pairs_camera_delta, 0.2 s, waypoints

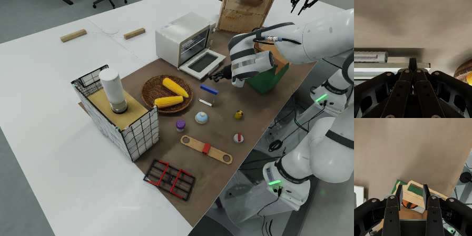R 641 -574 909, -7 57 82, 86 45 -24, 34. L 201 -237 992, -58 3 82, -64 60 -47, 0. Camera 716, 6 -57 -82

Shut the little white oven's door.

R: position x=+0 y=+0 z=+0 grip=-1 | L: position x=-17 y=-3 z=+38 rotation rx=+0.6 ry=-0.7 rz=+0.5 grip=+1
